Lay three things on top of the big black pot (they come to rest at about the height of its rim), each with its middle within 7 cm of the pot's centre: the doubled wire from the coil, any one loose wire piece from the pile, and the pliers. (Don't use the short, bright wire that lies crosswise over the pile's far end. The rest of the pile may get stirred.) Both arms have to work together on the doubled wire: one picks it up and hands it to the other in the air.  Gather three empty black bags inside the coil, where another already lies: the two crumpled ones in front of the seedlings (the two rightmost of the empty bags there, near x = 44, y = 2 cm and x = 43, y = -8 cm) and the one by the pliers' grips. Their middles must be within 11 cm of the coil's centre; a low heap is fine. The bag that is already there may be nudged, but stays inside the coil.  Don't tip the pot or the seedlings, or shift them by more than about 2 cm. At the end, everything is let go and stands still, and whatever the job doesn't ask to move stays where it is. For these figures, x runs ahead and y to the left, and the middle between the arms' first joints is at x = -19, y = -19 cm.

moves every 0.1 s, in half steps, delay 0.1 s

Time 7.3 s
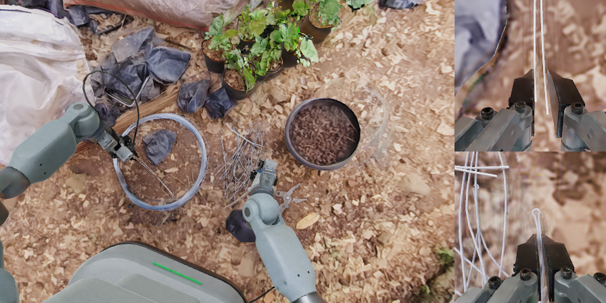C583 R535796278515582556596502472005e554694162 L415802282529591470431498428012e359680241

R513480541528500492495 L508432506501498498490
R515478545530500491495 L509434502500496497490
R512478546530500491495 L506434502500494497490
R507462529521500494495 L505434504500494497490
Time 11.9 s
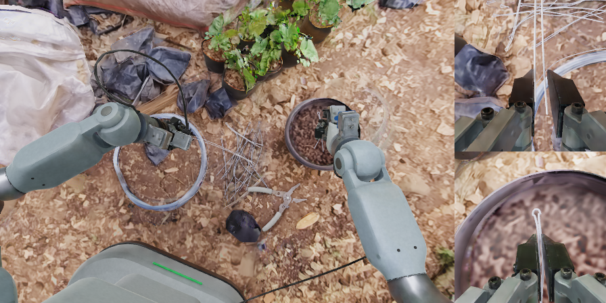C583 R572747304496586551600501505005e587647183 L477744293546589504464523409012e361679245

R500516500e502480517 L516494500501498498490
R500518500e504474521 L514494501
R506514499 L517494501503498500490
R504512501 L514496501
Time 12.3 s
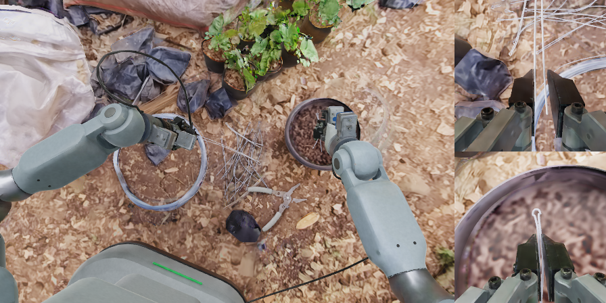C583 R572750304496586551600501505005e587645185 L479743293546588506466524409012e363681244

R500508500499500502525 L510500498
R497506500499500502525e501480514 Le509514489
R500504500500500500520e503480513 Le507512488
R503500503500498497506
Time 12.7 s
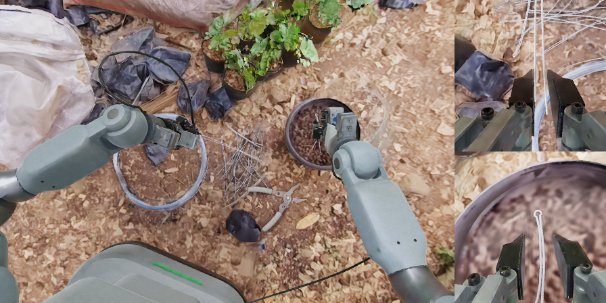C583 R572751304496586551600502505028e587644187 L481743293547588506466525409012e365682244

hold
hold
hold
hold
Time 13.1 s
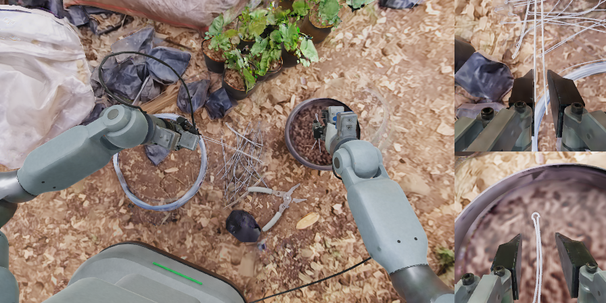C583 R572750304496586551600502505029e587642187 L481743293547588506466525409012e365683244

hold
R495472491504492501500 L504500501
R493442484509484502500 L508500499
R494426482510480500500 L510500500
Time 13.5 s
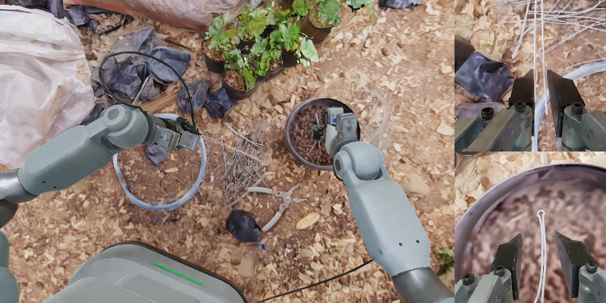C583 R571746302492585552599502511029e588640185 L481743293547588506466525409011e366683244

R492454491506488499500 L507500501
R472474490505480497510 L508500499e513514493
R451482481507466495510e506468492 L513500500e518518491
R438486478507464495507e507468495 L517498501
